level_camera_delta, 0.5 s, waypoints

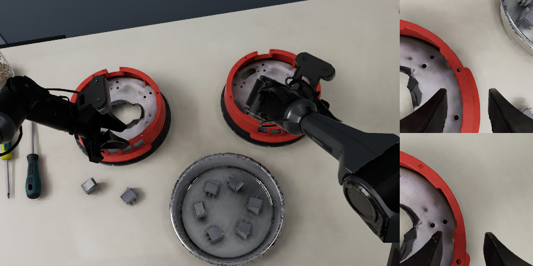R 213 759 418, 50 78 38, 74 -16 -65, 37. L -197 745 350, 63 78 4, 24 -15 -96, 38. Camera 852, -4 90 43, 100 4 0

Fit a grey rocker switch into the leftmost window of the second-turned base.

R499485500502498502501 L547498458512541547500
